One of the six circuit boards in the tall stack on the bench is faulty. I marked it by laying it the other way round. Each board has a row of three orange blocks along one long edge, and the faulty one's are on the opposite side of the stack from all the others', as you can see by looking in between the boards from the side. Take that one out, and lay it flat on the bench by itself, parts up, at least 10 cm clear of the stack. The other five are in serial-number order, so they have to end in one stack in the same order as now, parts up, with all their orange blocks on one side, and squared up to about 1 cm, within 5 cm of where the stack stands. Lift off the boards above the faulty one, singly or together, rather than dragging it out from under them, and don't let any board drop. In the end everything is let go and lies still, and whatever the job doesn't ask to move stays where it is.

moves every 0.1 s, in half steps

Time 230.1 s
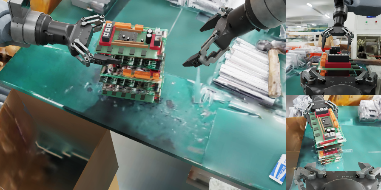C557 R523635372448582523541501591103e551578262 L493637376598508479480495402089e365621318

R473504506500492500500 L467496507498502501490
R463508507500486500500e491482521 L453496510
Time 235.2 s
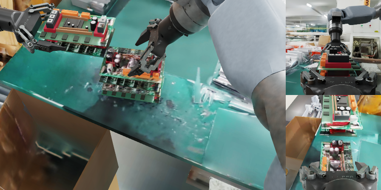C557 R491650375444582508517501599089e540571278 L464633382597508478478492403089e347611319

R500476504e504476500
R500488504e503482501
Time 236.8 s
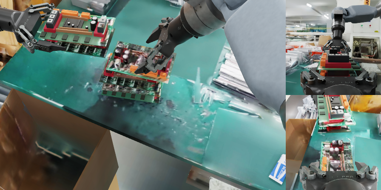C557 R499647374446582518531500595089e548569269 L464633382597507478478492403089e347611320

R555504456500534500490 Le493486508
R548502455498532501490 Le491484509
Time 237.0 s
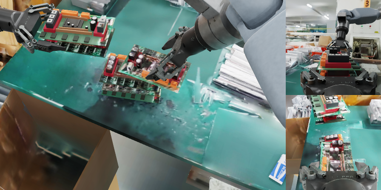C557 R506647370449582525544500590089e554569260 L464633382597507478478491403089e347610320

R523500471498518501490
R527500474500520500490
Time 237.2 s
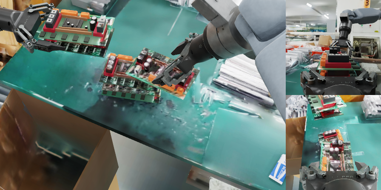C557 R509647368451582529551500586089e557569254 L464633382597508478478492403089e346610320

R542500468501530502490
R536504471500520500490
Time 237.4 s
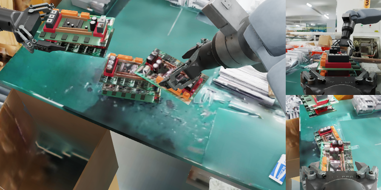C557 R515647365455582534560500580089e560570248 L464633382597508478478492403089e346610320

R530506472500520500490
R538500470501530502490
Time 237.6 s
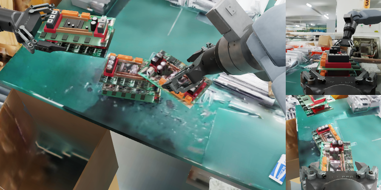C557 R518647363457582538567500574089e561570243 L464633382597507477478492403089e346609321

R536504471498520501490 Le493484508
R528506473498520501490 Le491484509
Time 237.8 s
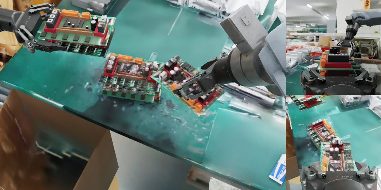C557 R523647360461582542573500568089e563571237 L464633382597507478478492403089e346608321

R536502471500530500490
R554514461499536498490e513492436
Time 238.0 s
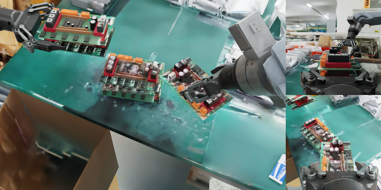C557 R529648357467582547582500558089e564571231 L464633382597508478478492403089e345608321

R542516465498534501490e508490445
R541524463498534501490
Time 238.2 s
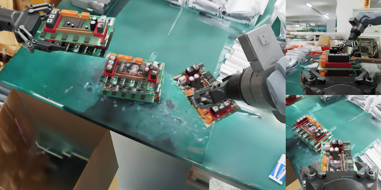C557 R534649354473582551589501546089e565570225 L464633382597508478478492403089e345608321

R550532463500536500490
R527526474497520499490
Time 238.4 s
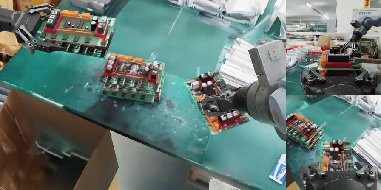C557 R540653351479582553593501536089e565571220 L464633382597508477478492403089e345607321

R520528478498518501490e502490483 Le495486507
R532534480503530501490e501492477 Le493486508
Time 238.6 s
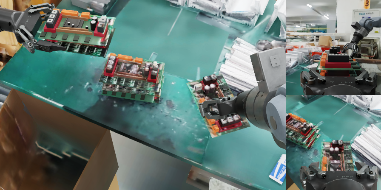C557 R543654350484582555596501527089e565571219 L464633382597507478478492403089e345607322

R547550465499536498490
R538552465497536499490
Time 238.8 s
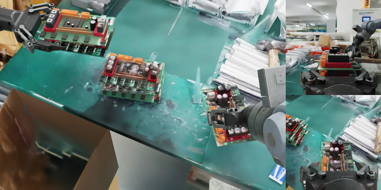C557 R549660346492582557599500513089e565571216 L464633382597508478478492403089e345606322

R530544472498536501490 L506502499
R529540477500536500490 L511506496
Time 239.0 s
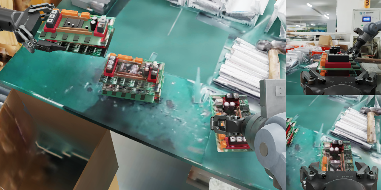C557 R553664344501582557600500498089e565573214 L464633382597508478478492403089e345606322

R518546483500518500490e500502504 L524510494
R507556487e500500512 L534514491
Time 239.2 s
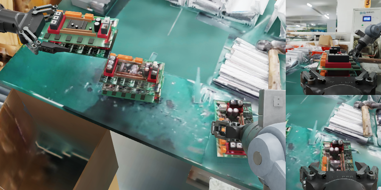C557 R554669342503582557600501494089e565573214 L467634382597508478478492403089e346607322

R506542494 L548520487
R504528498 L556526485
